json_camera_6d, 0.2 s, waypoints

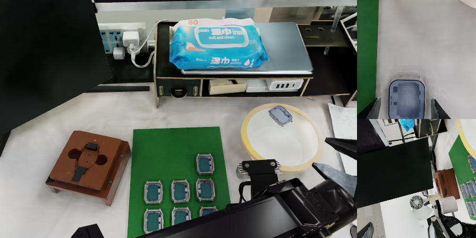R 231 58 477, -82 -39 41, -4 76 64, 51. L 141 188 581, -4 21 98, 100 -4 5, 48. Camera 604, 0 -60 -80
{"right": {"position": [0.231, 0.058, 0.477], "rotation": [0.567, -0.512, 0.646, -0.045, 0.763, 0.645], "gripper": 0.051}, "left": {"position": [0.141, 0.188, 0.581], "rotation": [-0.047, -0.977, 0.210, 0.998, -0.038, 0.051], "gripper": 0.048}}

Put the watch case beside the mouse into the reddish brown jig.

{"right": {"position": [0.231, 0.058, 0.477], "rotation": [0.567, -0.511, 0.646, -0.045, 0.764, 0.644], "gripper": 0.051}, "left": {"position": [0.142, 0.191, 0.586], "rotation": [-0.039, -0.977, 0.210, 0.999, -0.030, 0.045], "gripper": 0.048}}
